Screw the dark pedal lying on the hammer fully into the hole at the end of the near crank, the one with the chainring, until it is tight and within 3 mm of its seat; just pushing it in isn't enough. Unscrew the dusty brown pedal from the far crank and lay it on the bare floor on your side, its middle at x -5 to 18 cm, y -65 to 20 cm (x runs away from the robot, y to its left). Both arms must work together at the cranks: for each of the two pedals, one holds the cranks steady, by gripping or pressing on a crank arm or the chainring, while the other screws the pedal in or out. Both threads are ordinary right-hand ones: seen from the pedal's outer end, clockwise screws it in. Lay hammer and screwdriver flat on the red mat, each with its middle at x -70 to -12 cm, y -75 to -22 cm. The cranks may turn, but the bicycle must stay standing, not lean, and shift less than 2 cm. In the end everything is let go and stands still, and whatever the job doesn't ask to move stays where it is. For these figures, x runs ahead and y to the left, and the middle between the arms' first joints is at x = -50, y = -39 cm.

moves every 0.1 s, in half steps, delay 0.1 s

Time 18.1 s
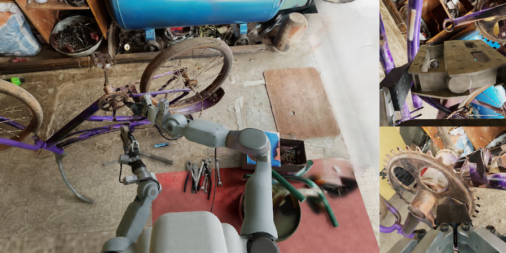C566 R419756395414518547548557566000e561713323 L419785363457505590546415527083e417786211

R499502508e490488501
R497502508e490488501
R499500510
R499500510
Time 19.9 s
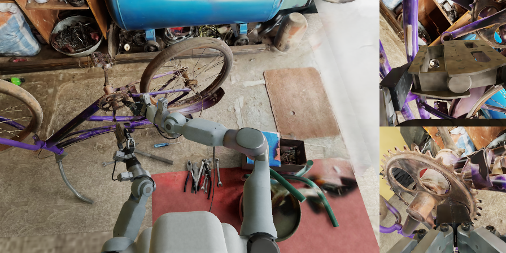C566 R417757395413518546548557567000e559712323 L412782366457503590556423529083e417786211

L491500511
L496502504
hold
hold
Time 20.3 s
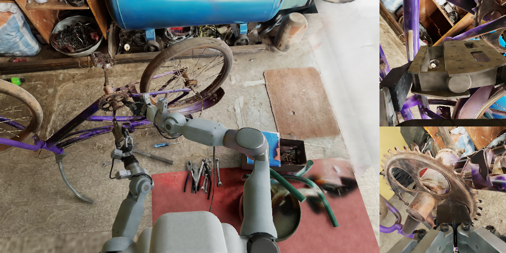C566 R417757395413518546548557567000e559712323 L410782367457503590557423530083e417786213

L498502502
L496502504
L496502506
L496500506
L496500506
L496500504e512504501
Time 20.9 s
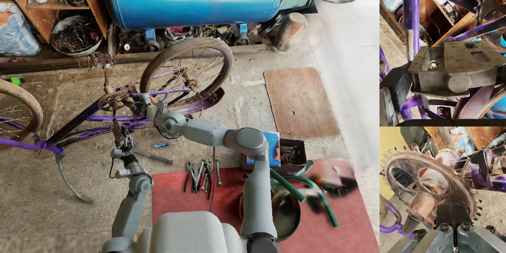C566 R417757395413518546548557567000e559712323 L409783369457503590557423530083e417786214

L496500504e512504501
L496500504
L496500504
L496500504
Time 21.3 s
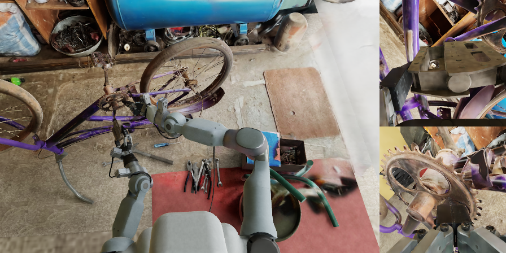C566 R417757395413518546548557567000e559712323 L409783369457503590557424530083e418787214

L496500504
L500500500
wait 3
L500500502495500508490
L498500504493500515490
L498500504488500523490
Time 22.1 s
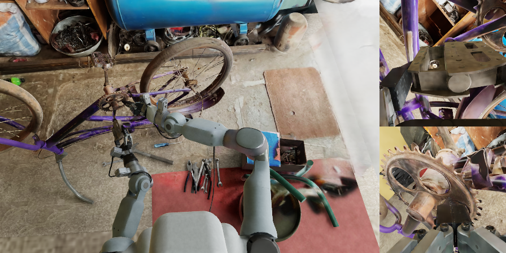C566 R417757395413518546548557567000e559712323 L409783370456503590560426532083e417787215

L498500504486502529490
L498500502486502531490
L498500502486502531490
L500500502484502531490
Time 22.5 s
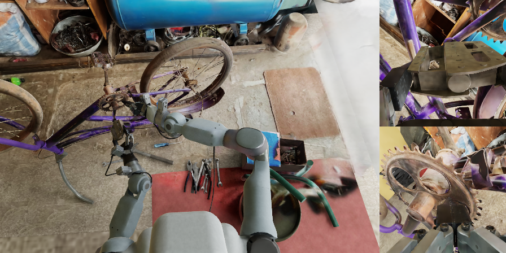C566 R417757395413518546548557567000e559712323 L409783370457503590574444538083e413785216

L500500500484502531490
L498500500486502531490e486494503
L498500500486502531490e488494503
L498502500484502531490
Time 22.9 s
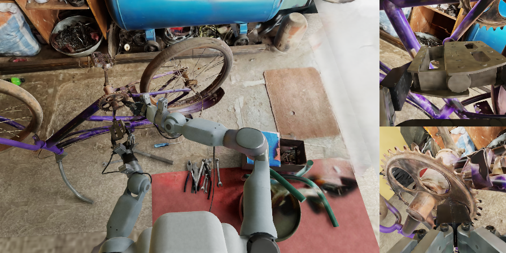C566 R417757395413518546548557567000e559712323 L409783370457503590585467542083e409784217

L498502500484502531490
L498500500486502531490
L498500500486502531490
L498502500484502531490
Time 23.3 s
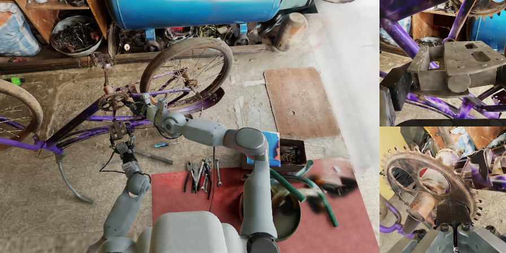C566 R417757395413518546548557567000e559712323 L409783370458504591590495542082e404781218

L498500500484500531490
L496500500485500533490
L496502500485502533490
L496502500486502531490e484490505
